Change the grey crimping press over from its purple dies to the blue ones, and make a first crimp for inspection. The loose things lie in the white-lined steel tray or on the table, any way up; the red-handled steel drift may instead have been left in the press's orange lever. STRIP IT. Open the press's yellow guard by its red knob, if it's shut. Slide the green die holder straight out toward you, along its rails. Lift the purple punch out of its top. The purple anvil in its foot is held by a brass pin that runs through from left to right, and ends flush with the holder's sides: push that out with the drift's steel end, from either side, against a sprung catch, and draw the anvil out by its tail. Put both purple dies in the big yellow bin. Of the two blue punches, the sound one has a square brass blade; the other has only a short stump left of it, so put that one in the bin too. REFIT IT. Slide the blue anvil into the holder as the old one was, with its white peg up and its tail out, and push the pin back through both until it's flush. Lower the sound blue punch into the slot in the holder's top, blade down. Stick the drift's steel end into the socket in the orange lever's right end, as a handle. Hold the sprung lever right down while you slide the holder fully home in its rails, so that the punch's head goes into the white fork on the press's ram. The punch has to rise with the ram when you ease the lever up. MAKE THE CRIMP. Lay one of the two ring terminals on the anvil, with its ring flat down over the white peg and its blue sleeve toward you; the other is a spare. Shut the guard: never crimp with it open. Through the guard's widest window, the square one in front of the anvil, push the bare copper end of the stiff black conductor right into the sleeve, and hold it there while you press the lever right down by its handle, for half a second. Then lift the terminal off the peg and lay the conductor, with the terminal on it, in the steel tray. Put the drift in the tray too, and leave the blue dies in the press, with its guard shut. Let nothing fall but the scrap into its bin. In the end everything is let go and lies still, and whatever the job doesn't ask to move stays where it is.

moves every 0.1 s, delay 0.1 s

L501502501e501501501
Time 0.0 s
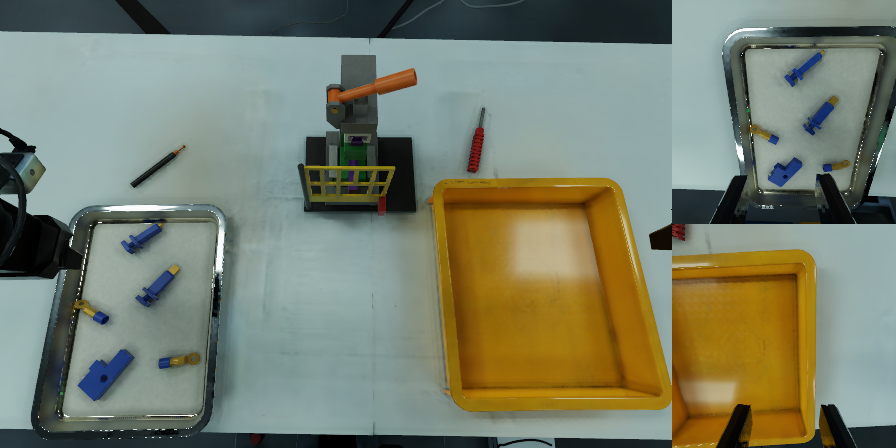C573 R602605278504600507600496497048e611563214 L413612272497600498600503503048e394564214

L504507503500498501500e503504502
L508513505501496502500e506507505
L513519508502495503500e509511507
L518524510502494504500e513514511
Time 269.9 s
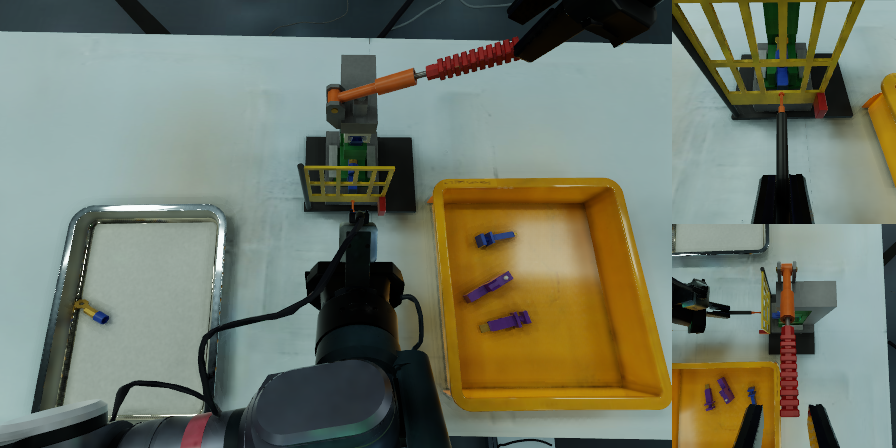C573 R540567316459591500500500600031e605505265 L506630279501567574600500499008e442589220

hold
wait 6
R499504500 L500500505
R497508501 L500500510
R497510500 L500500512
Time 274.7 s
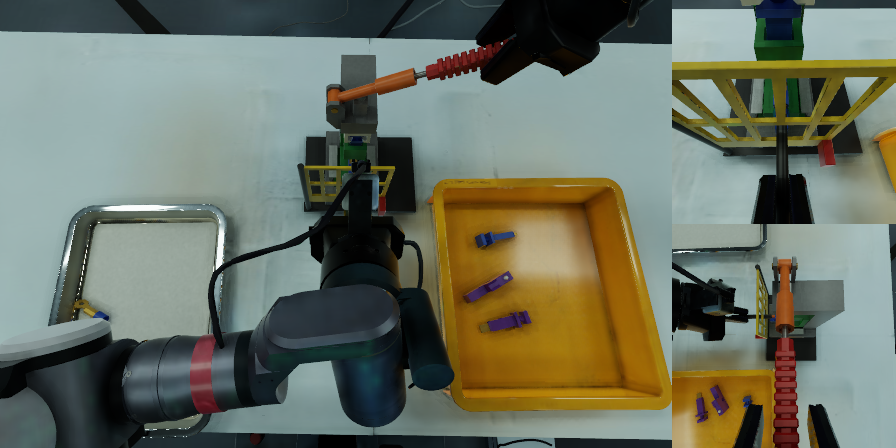C573 R537575316459591500500500600031e603508267 L507630293500568573600500500008e443586237

L500500504e500497508
R500500500499499500468 L500500503e500497509
R500500500499499500468 L499500503
R500500499500500500482 L499500503
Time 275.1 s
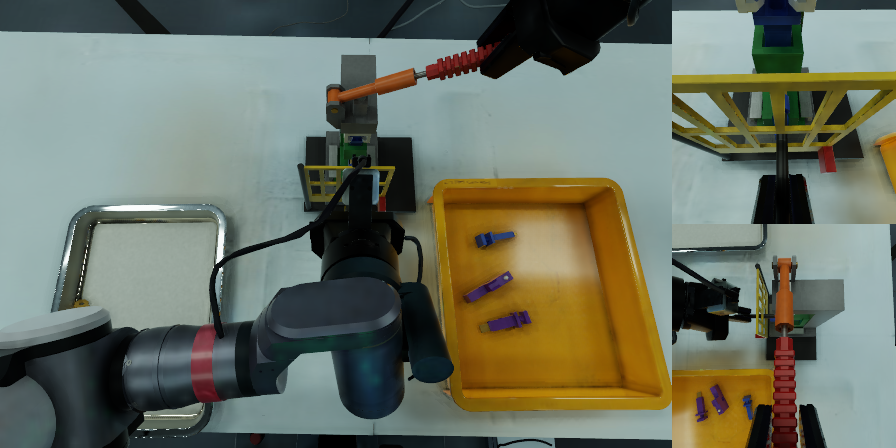C573 R537576316459591499500501600017e602508268 L507630295500568574600500500008e443585239

R500499500500500500485 L499500503
R499499500500500500485 L499501504
R500500500500500500485 L499501504
L500500503
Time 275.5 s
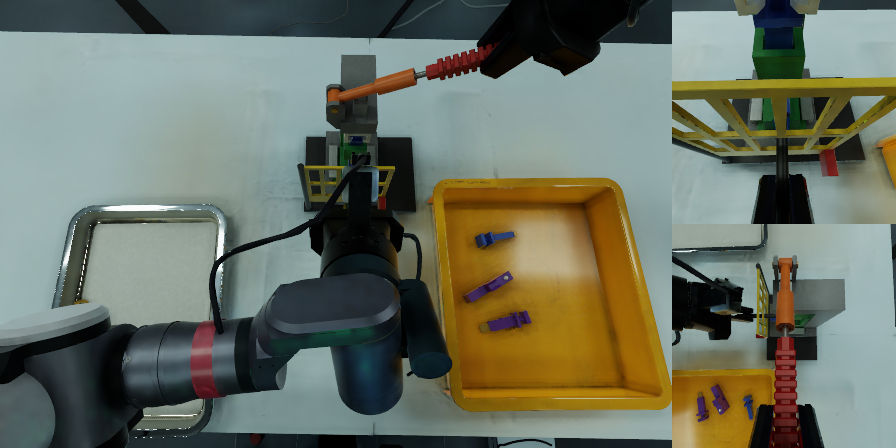C573 R537576316459591499500501600016e602508268 L507630296500568573600500499008e443585240

L500500503
L500500503
L500500503e500497508
L500500503e500497509
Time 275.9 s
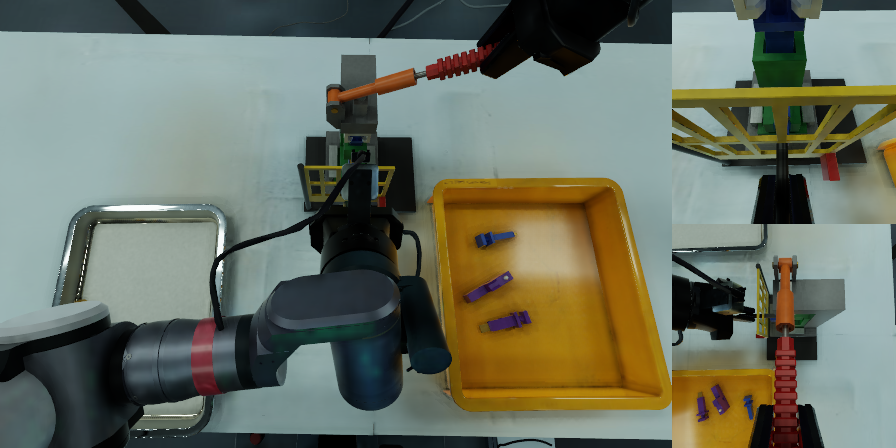C573 R537576316459591499500501600016e602508268 L507630297500568573600500500008e443585241

L499500503
L499500503
L500501503
L500501503
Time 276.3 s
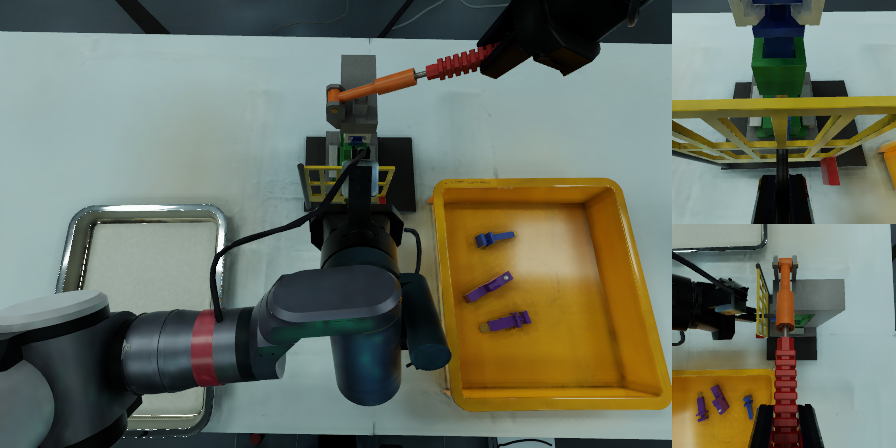C573 R537576316459591499500501600016e602508268 L507630298500568574600500499009e443584243

hold
hold
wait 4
R502505500500500504490
R503510500500500508490
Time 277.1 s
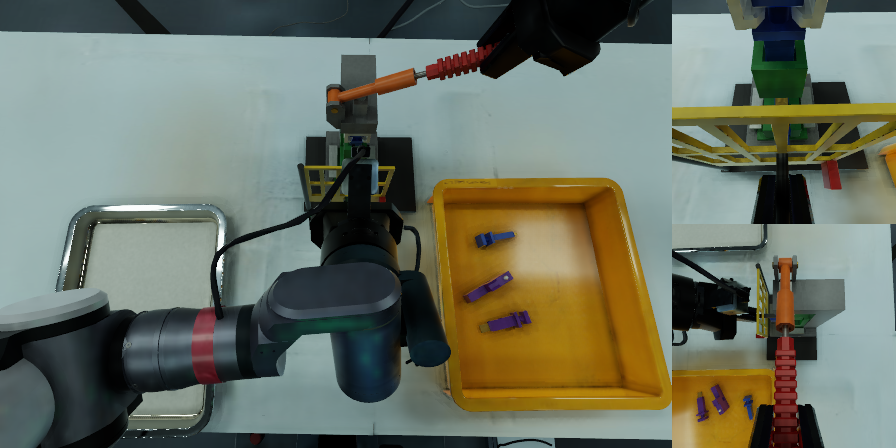C573 R537576316459591500500500600016e603509267 L507630298500568574600500499008e443584243

R504512499499501509490
R504513499499501509490
R504513500499501510490
R503513500499501510490
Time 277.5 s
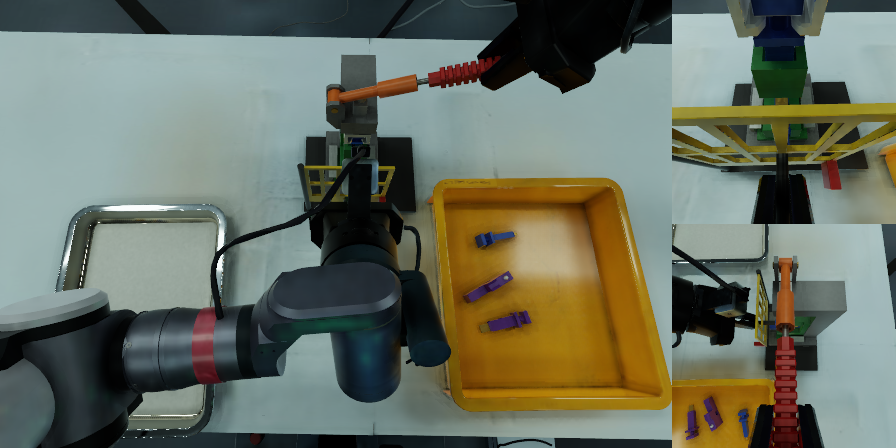C573 R539581316448585500499500600016e606513265 L507630298500568574600500499008e443584243

R503513499499501509490
R502513499499500509490
R502513500499500510490
R502514499499501510490
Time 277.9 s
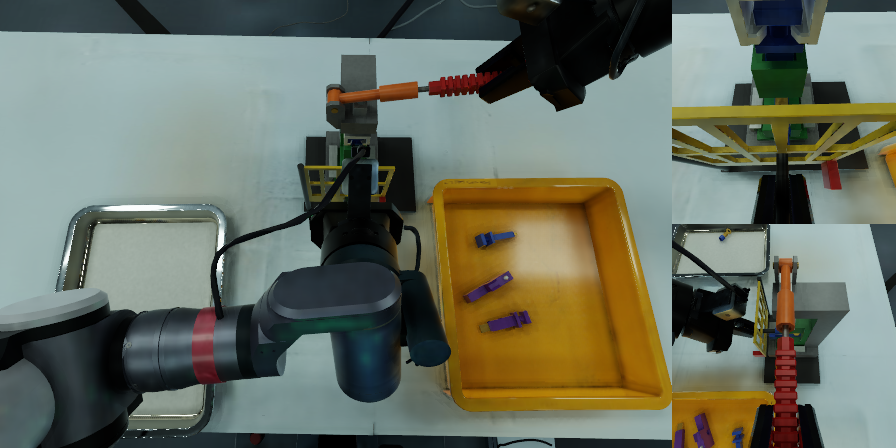C573 R540586316437577499499500600016e609518263 L507630298500568574600500499008e443584243

R501514499499501509490
R501514499499501509490
R500514500499500509490
R500515499499500509490
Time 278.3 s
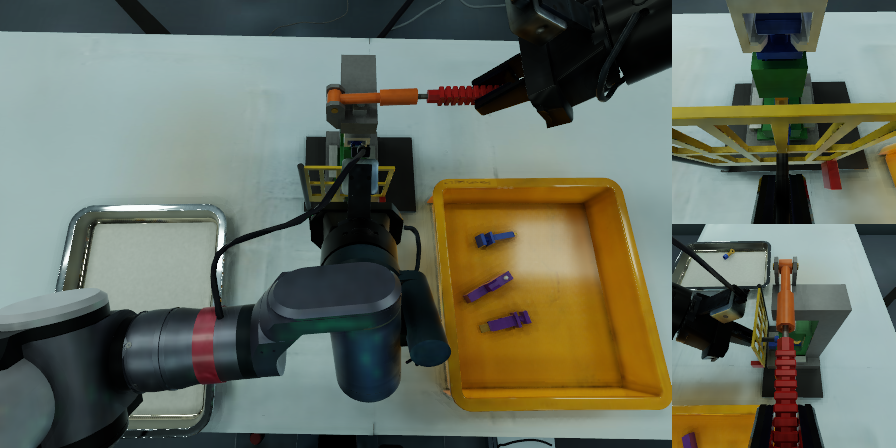C573 R540591316427568500499500600016e609525261 L507630298500568574600500499009e443584243

R499515499499501509490
R499515499499501510490
R499515499499500510490
R498515499499500509490
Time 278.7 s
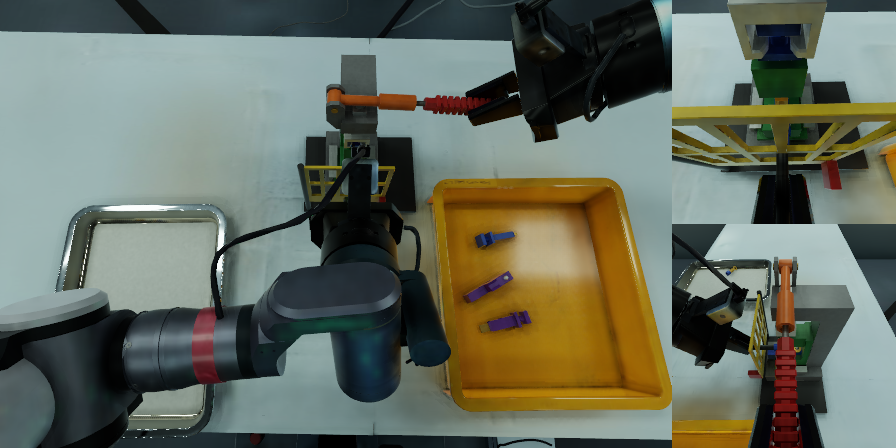C573 R540597316418557500499500600016e608533261 L507630298500568574600500499008e443584243

R499509499499501505490
R500505499
R500505499
R500505499
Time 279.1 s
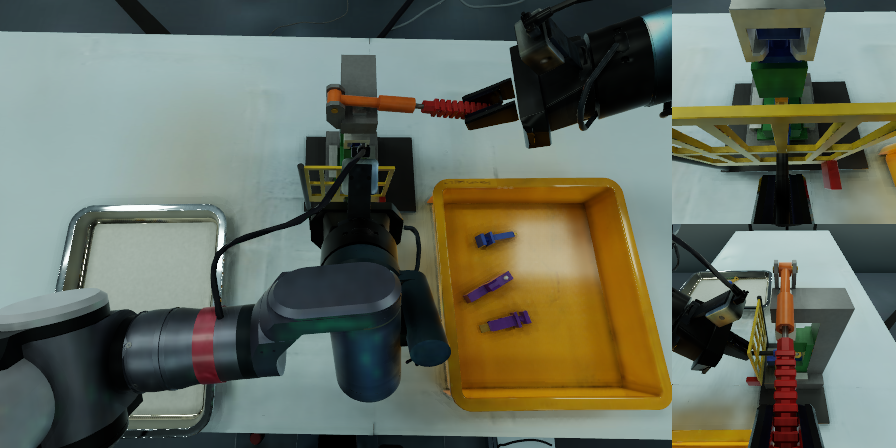C573 R539598316415552500500500600016e607537261 L507630298500568574600500499009e443584243

R500504499
R500504499
R500505499
R500505499
R500504499
R500504499
R500499499499500496490
R501494499499500492490
R502489500500500490490
R501487500500500491490
R501487500500499491490
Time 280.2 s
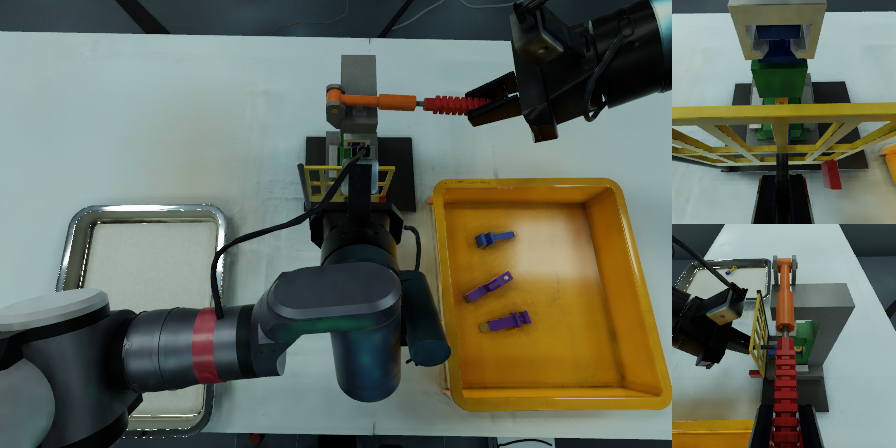C573 R540595316421561500500501600016e609531261 L507630298500568574600500499009e443584243

R501487500501499491490
R500486500501500491490
R500487500500500490490
R499487500500499490490
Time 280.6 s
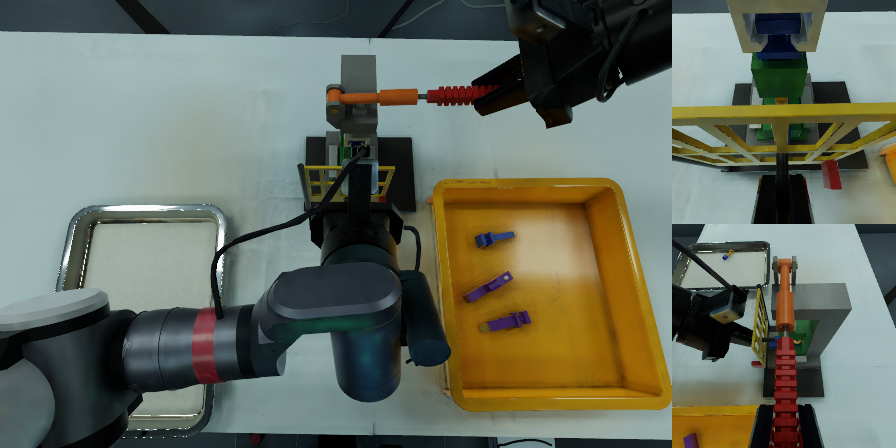C573 R540590316429571500500501600016e609524262 L507630298500568574600500499009e443584243

R499486500500499491490
R498486500500500491490
R498487500501500491490
R497487500501499491490
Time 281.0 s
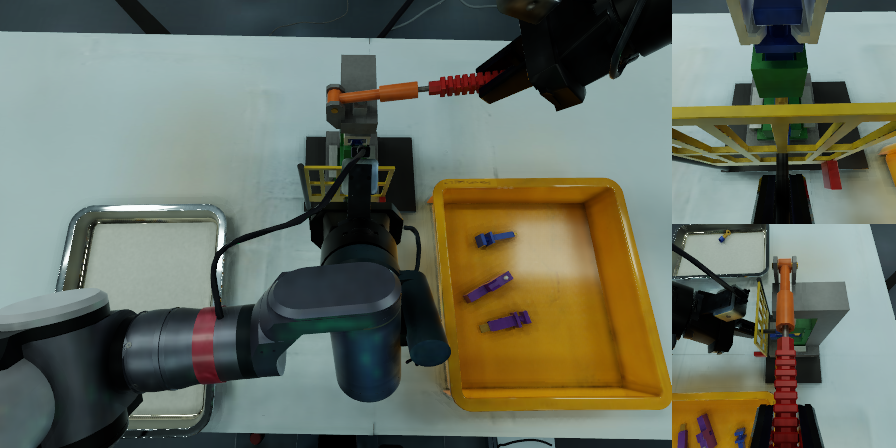C573 R539585316439579499500501600016e608517263 L507630298500568574600500499009e443584243

R497487500500499491490
R496487500500499490490
R496488500500500490490
R496488500500500490490
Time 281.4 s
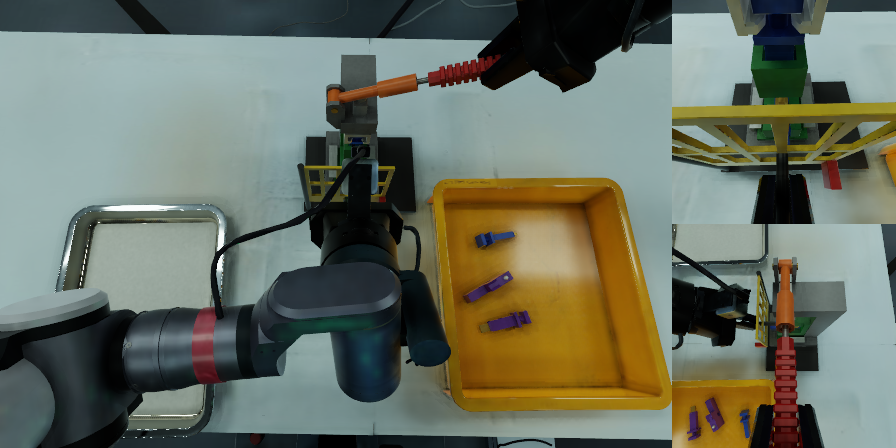C573 R538579316450587500500501600016e606512265 L507630298500568574600500499009e443584243

R495489500500499491490
R497493500500499495490
hold
hold
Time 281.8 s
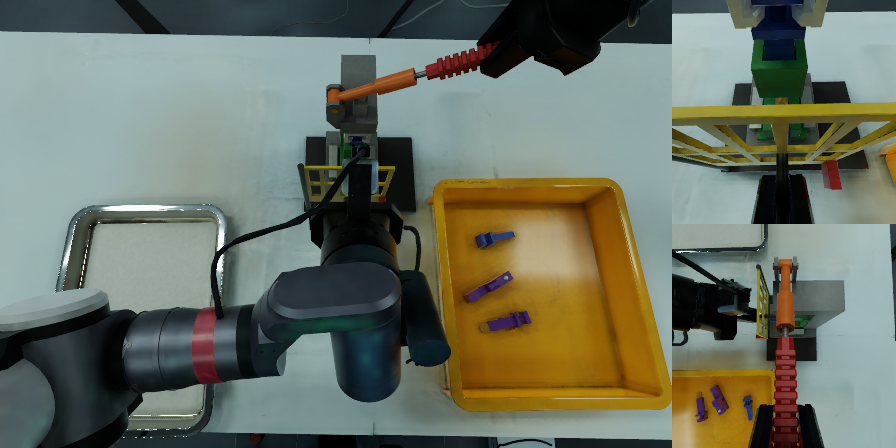C573 R537575316459591499500500600016e603508268 L507630298500568574600500499009e443584243

hold
L500498499
L500497498
L500495498
L500494499
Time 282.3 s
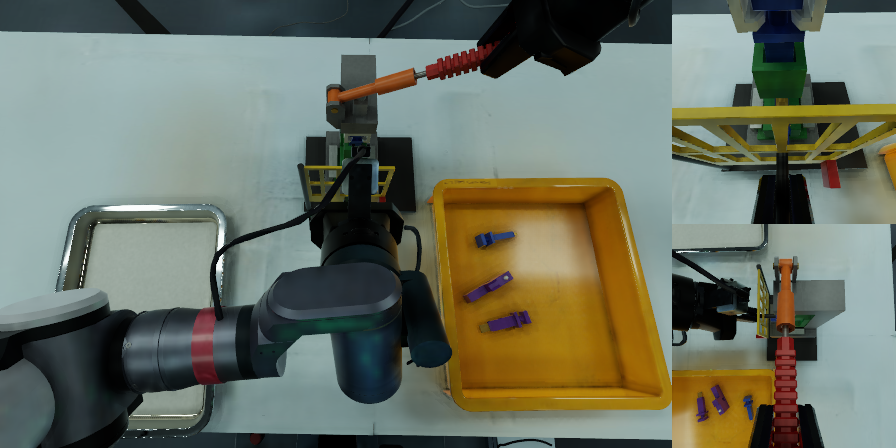C573 R537575316459591499500501600016e603508268 L507629298500568574600500500009e443584243

L500496499
hold
hold
hold
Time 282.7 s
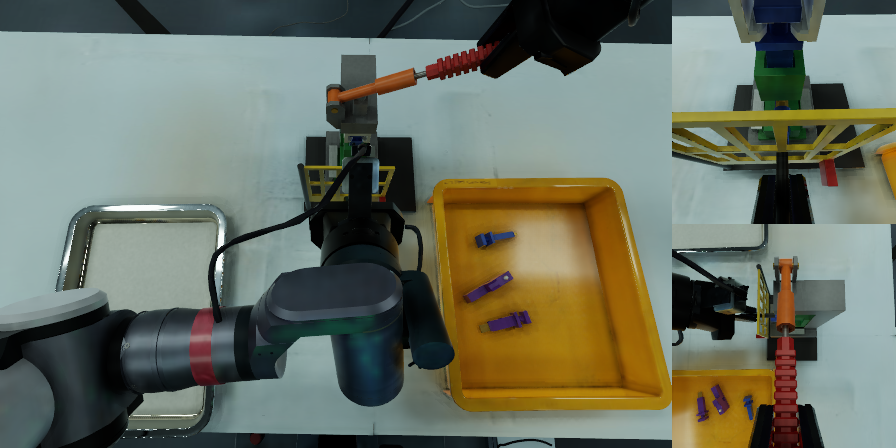C573 R537575316459591499500501600016e603508267 L507628298500568574600500500009e443584243

R505498500 L500499498
R511495500 L500498496
R511495500 L500499496
R511495500 L500500494
R513494501 L499501492
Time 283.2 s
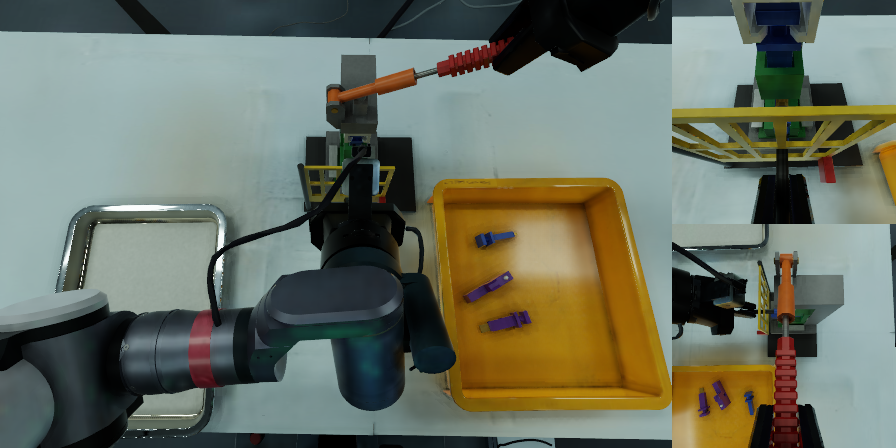C573 R540574316459591499500501600016e604507266 L507628297500568574600500500009e443584243

R512495501 L500501492
R511495500 L500501492
R513494500 L500500492
R512495500 L501500493
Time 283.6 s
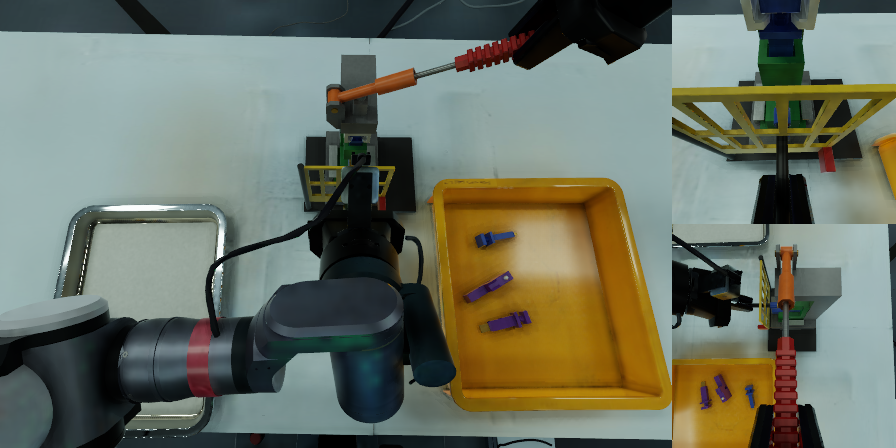C573 R544572316459591499499501600016e605507264 L506628294500568574600501500009e442584241

R512495501 L501500491
R514494502 L501501489
R512495502 L501501490
R512496501 L501500489
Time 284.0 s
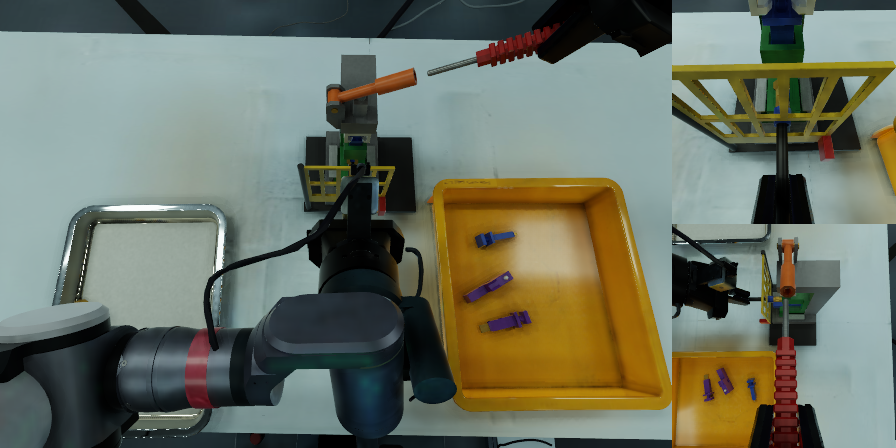C573 R548570316459591499499501600016e607506263 L506628291500568574600501500009e442585240

R513495501 L501500486
R512495502 L502501486
R507497501 L502500486
R504499501 L502500486
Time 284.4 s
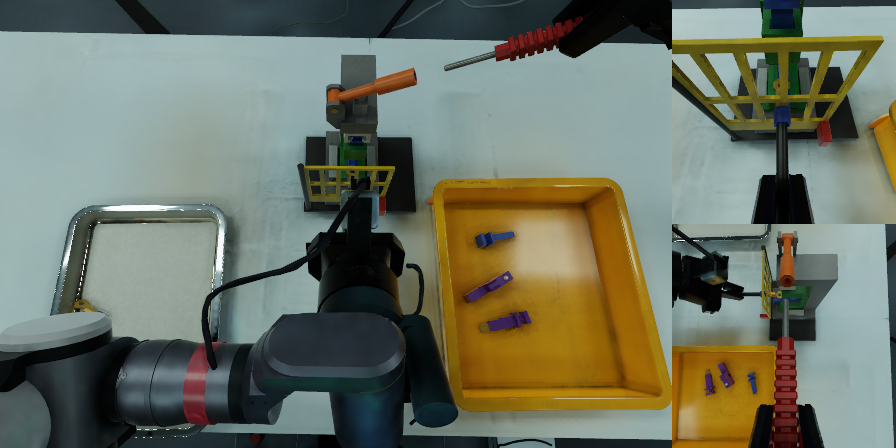C573 R552568316459591499499501600016e608505261 L506628287500568574600501500009e442586238

R502500501 L502500487e501505484
R502500501 L501500488e501505483
R502500501 L501501488
R502500501 L501500489
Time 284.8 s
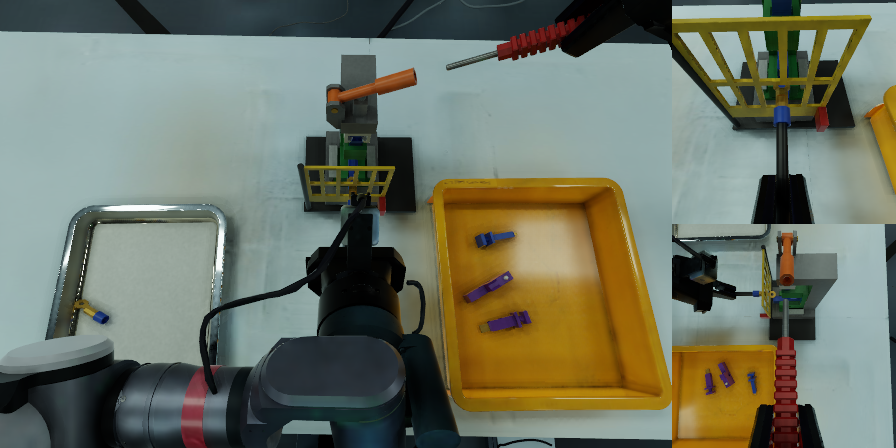C573 R552568316459591499499501600016e608505261 L506628282500568574600501500008e442587233

R502500501 L502500490
L502500491
Re499494499 L501500491e502503487
Re499494499 L501500492e501503485
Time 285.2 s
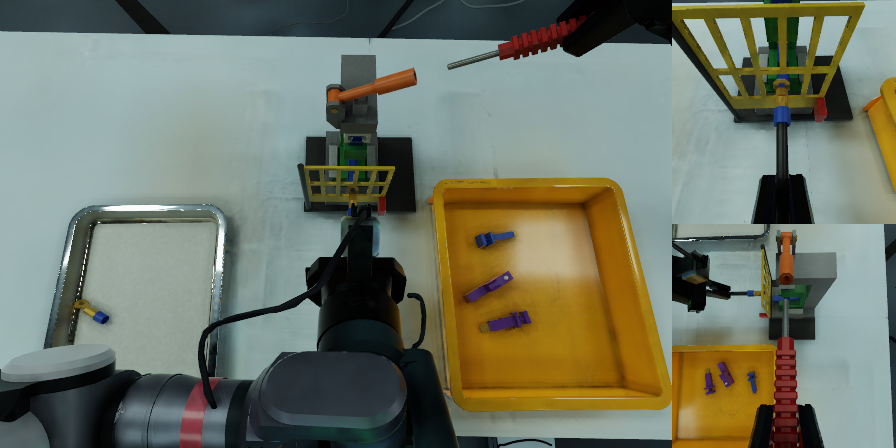C573 R552568316459591499500501600016e609505261 L506628279500567574600501499008e442587231

L501501492
L502500494
L502499494
L502499495
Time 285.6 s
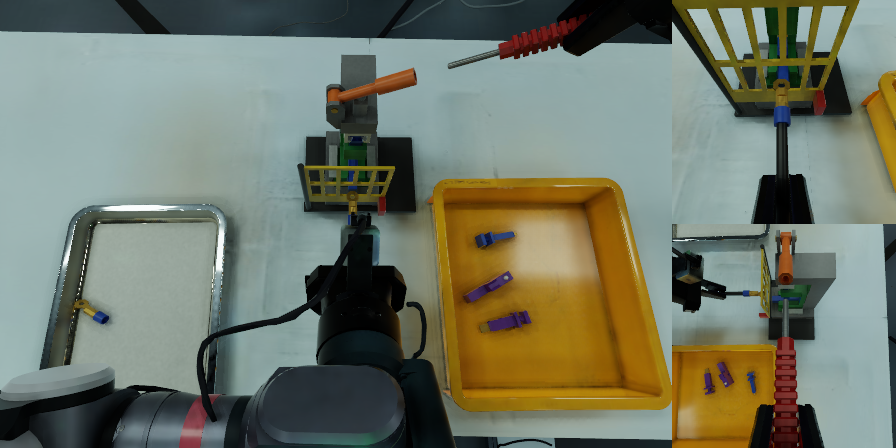C573 R552568316459591499500501600016e608504261 L506628277500568574600501500008e442588227

L501500495e502502488
L501500495e502502487
L501501495
L502499497
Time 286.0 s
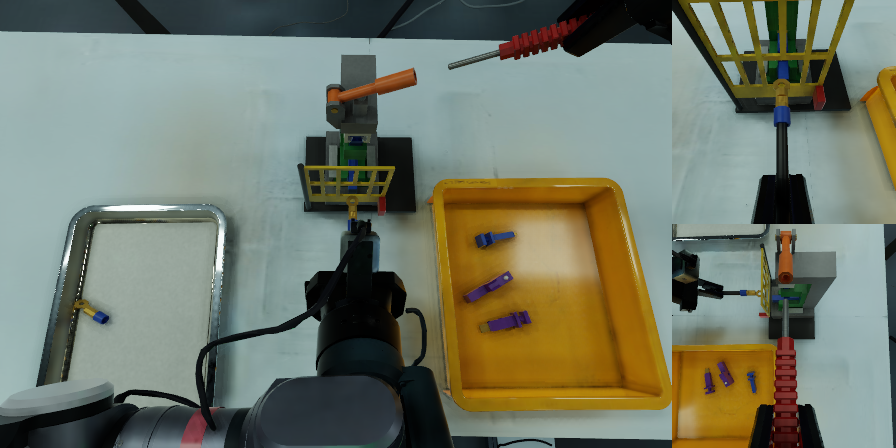C573 R552568316459591499500501600016e608504261 L506628275500568574600501500008e442588224

L502499497
L502500496
L501500496e502501490
L501500496e502501489
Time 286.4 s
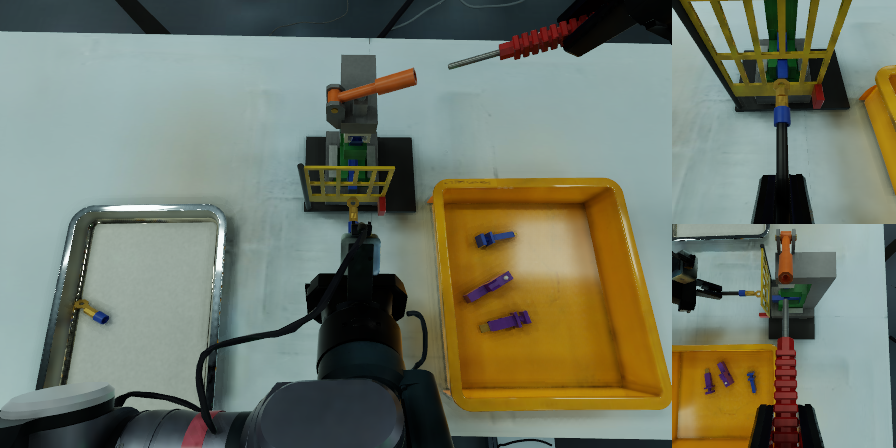C573 R552568316459591499500501600016e608504261 L506628274500568574600501499009e442589223

L501500496
L502499497
L502499497
L501500496
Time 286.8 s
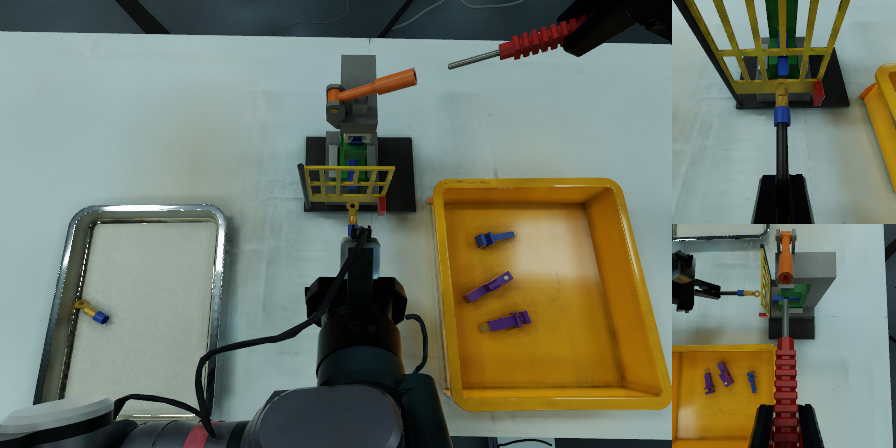C573 R552568316459591499500501600016e608504261 L506628273500568574600501500008e442589221

L501500496
L501500497
L501499498e502500492
L501500498e502500493
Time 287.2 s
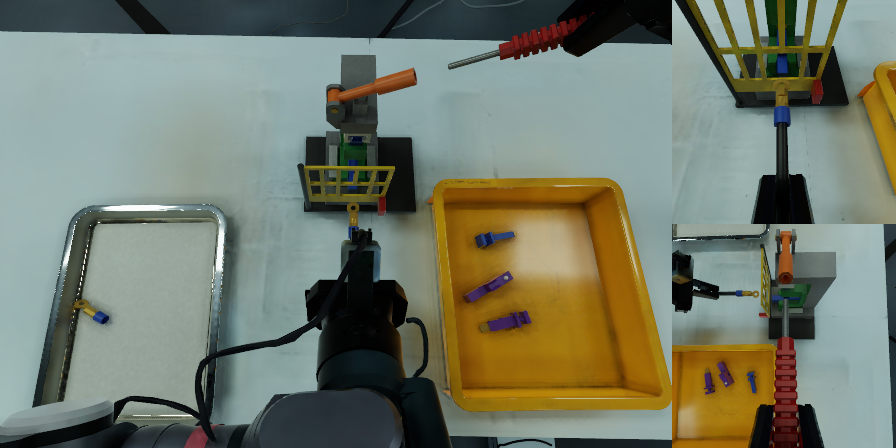C573 R552568316459591499500501600016e608504261 L506628272500568574600501499009e442589220

hold
hold
hold
hold
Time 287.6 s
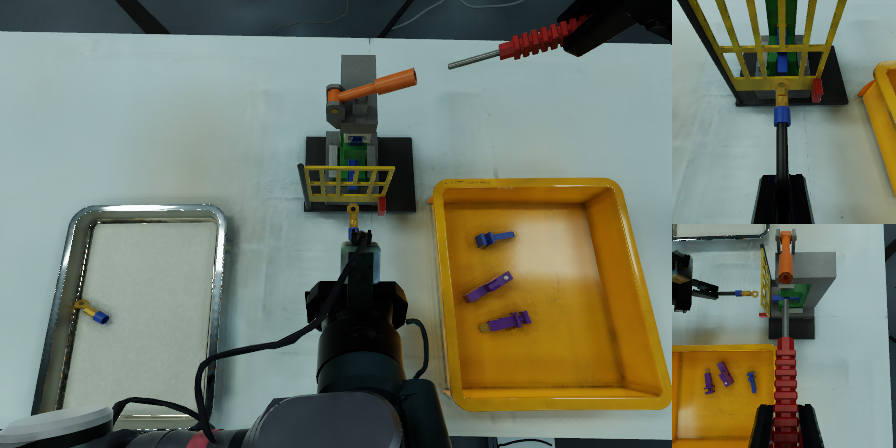C573 R552568316459591499500501600016e608504261 L506628272500568574600500500008e441589218

L486505501498495500492e494500495
L448515503495484499492e477497484
L404524502493472499492e456492471
L380523497494466500492e447485464
L387513492497470502492e451481466
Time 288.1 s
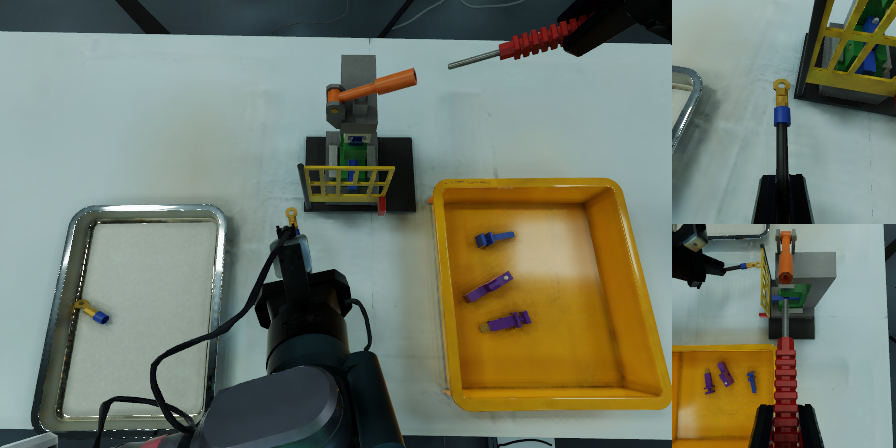C573 R552568316459591499500501600016e608504261 L481634273482573566596499527008e432587212

L422504492500481502492e467484477
L466500496500492501492e485492489
L492500499
hold
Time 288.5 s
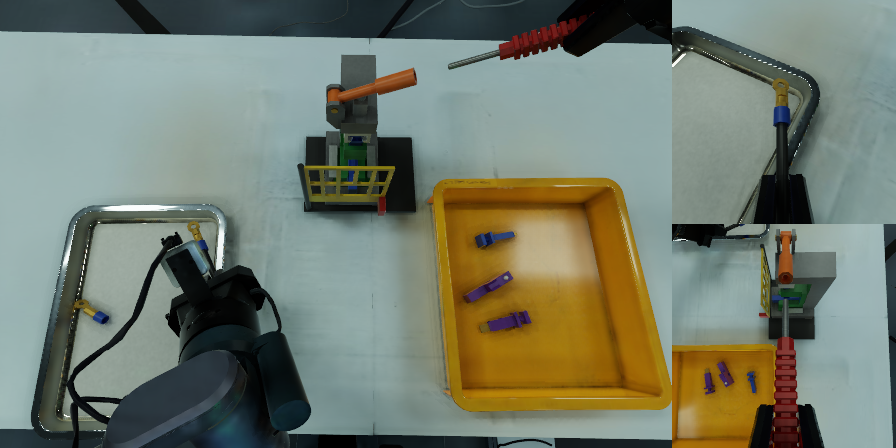C573 R552568316459591499500501600016e608504261 L455636271466573560588501548008e420582203

hold
hold
L489503499500497500492e496498498
L464509497501491501492e485492495
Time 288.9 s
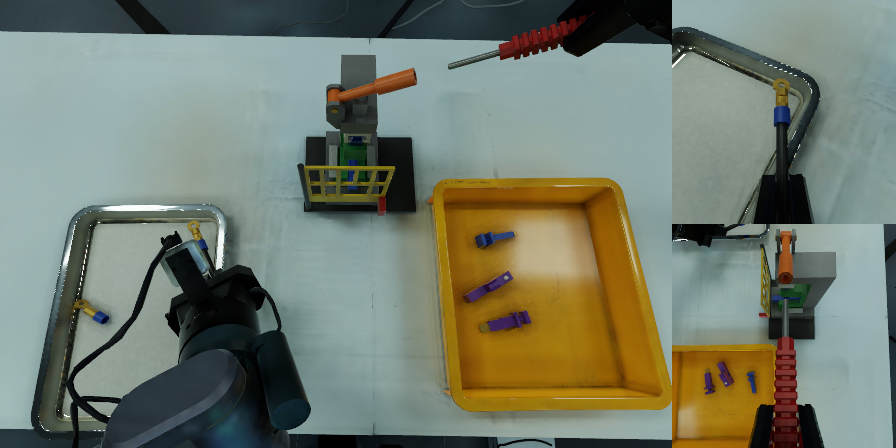C573 R552568316459591499500501600016e608504261 L455636271466573559587501549008e419581203

L435513495502486503492e472484493
L419512493503483504492e466478492
L423506494504484504492e469478493
L447502496503490503492e479484496
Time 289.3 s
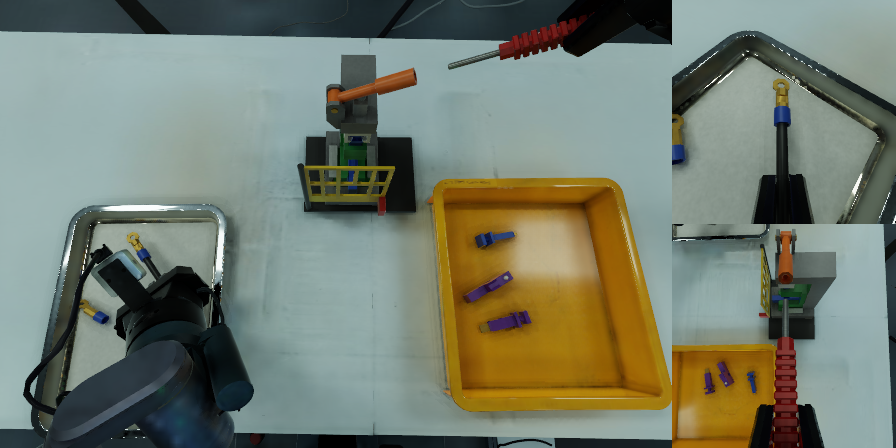C573 R552568316459591499500501600016e608504261 L430640269453570554575500566008e410576201

L477500498501497502492e491492498
L495500499
hold
hold
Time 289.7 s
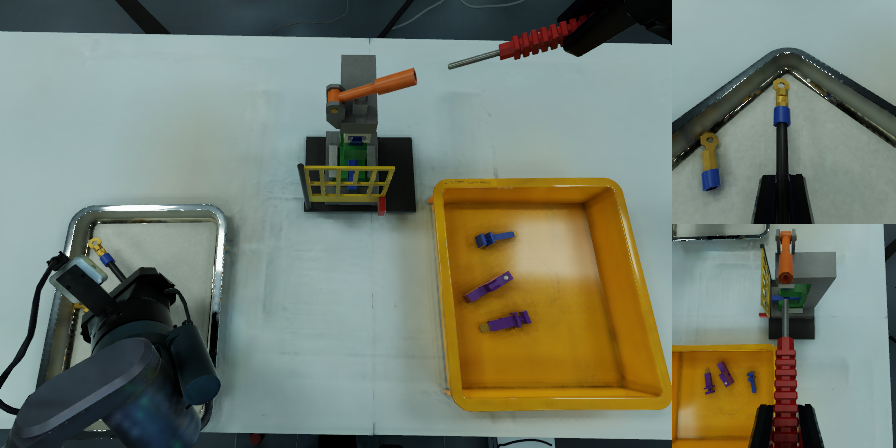C573 R552568316459591499500501600016e608504261 L421641268449568552571500570008e406573200

hold
L499506500
L499512500
L500511500
L502510501
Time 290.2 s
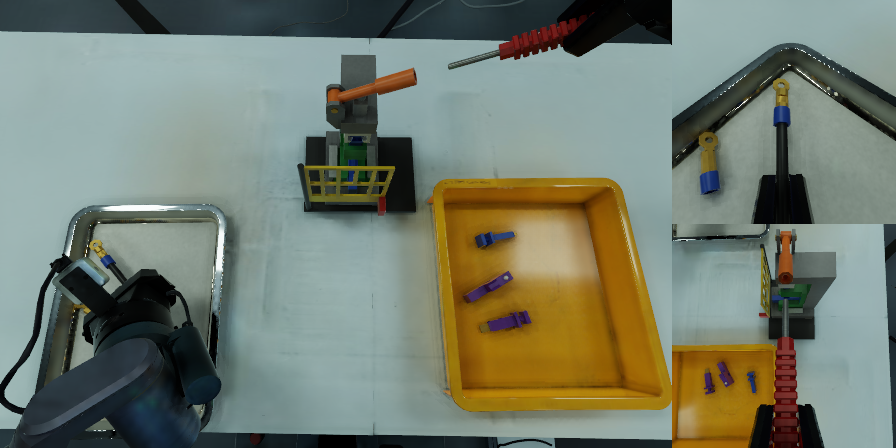C573 R552568316459591499500501600016e608504261 L420643268448568552571501570008e407573200

L502513501
L502512501
L502509501
L502504501501500499515
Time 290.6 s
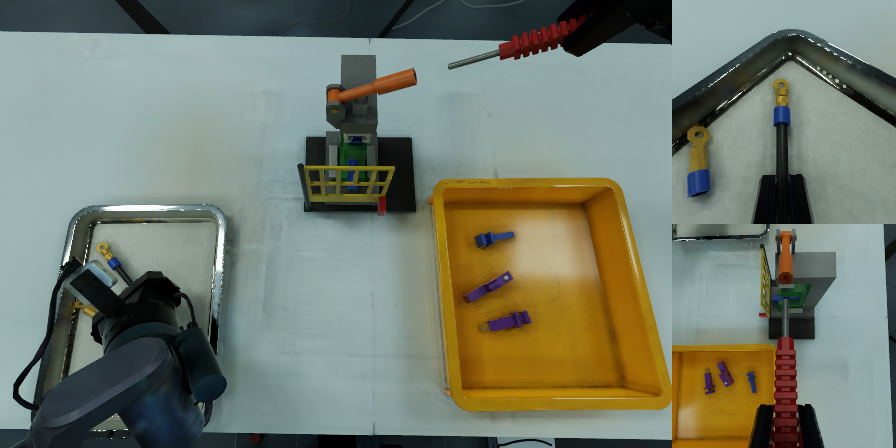C573 R552568316459591499500501600016e608504261 L420648268448568552571501570008e408574201

L502502501500500499515
L502501500500500500512
hold
hold
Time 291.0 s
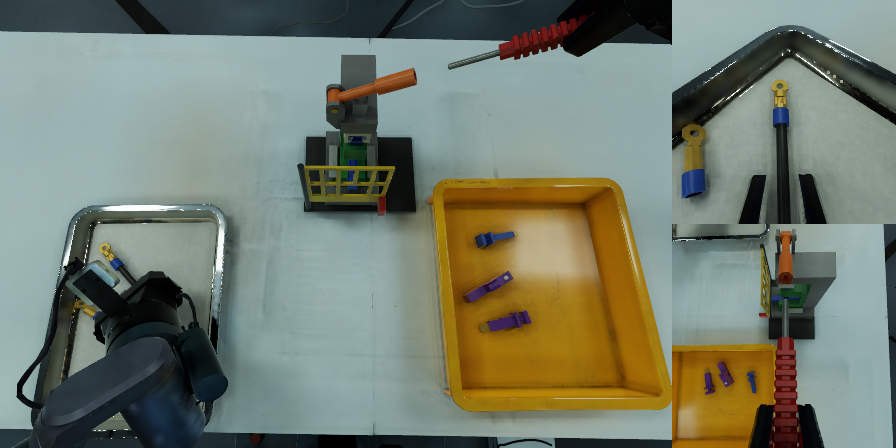C573 R552568316459591499500501600016e608504261 L420649268448568552571500570022e408575201

hold
hold
L501494500
L500488500
L499490500
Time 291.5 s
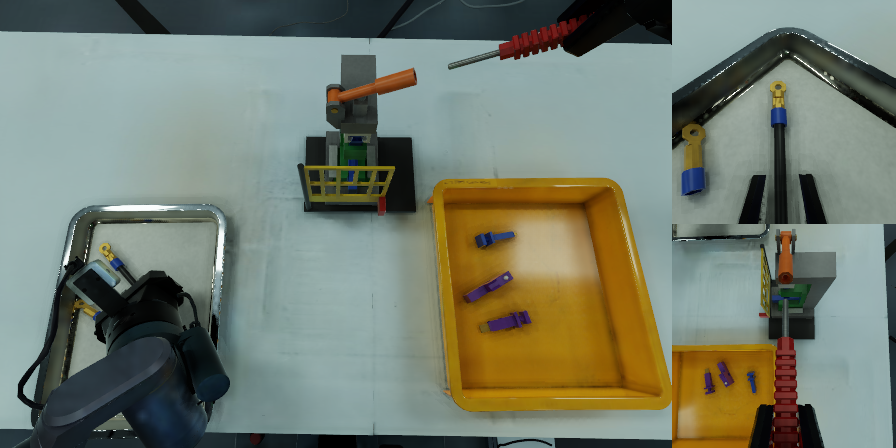C573 R552568316459591499500501600016e608504261 L421647268449568553571500570022e408575201

L499490498
L500487498
L500490498
L500491498
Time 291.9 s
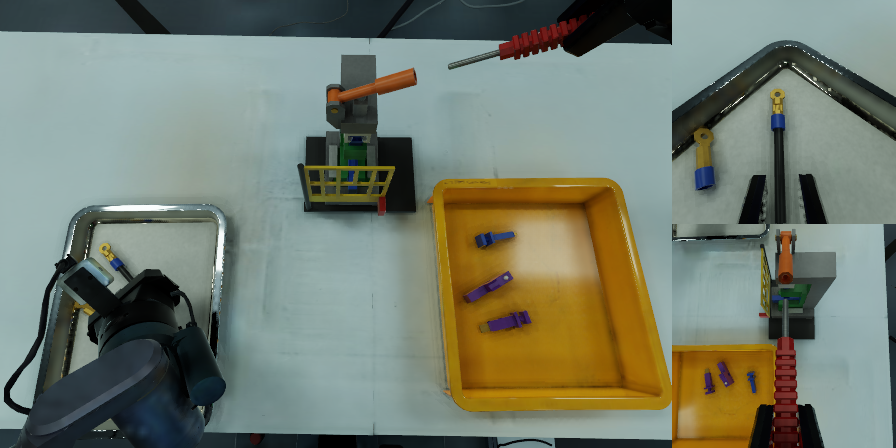C573 R552568316459591499500501600016e608504261 L422643268449568553571500570022e407573200

L500488497
L500490498
L500490498
L501487498
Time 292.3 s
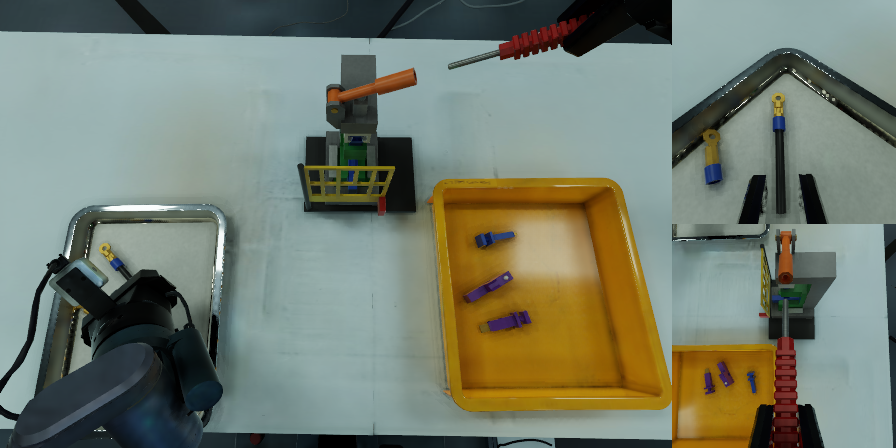C573 R552568316459591499500501600016e608504261 L422639267449568552571500570022e406573199

L500490499
L499496499
L498499499
hold
